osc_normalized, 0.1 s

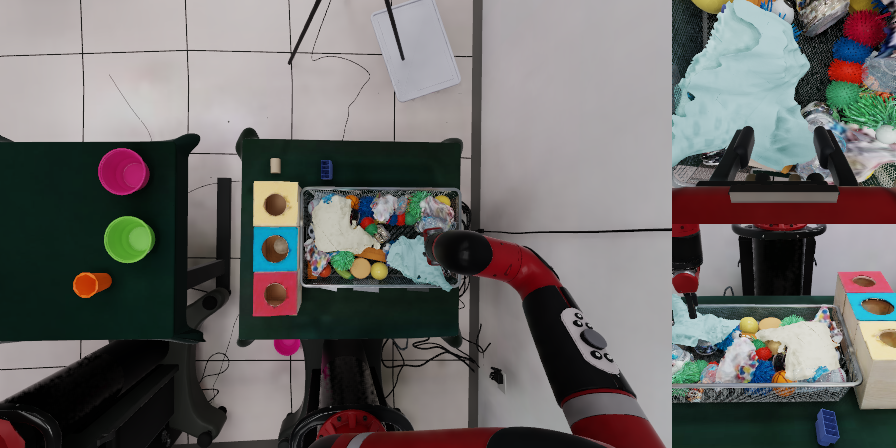R 569 -227 155, 0 1 -100, 99 12 0, 45. Camera 628 50 1036, 1 -2 -100, -2 -100 2

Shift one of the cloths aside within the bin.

[0.006, 0.026, -0.081, 0.000, 0.000, 0.000, -1.00]
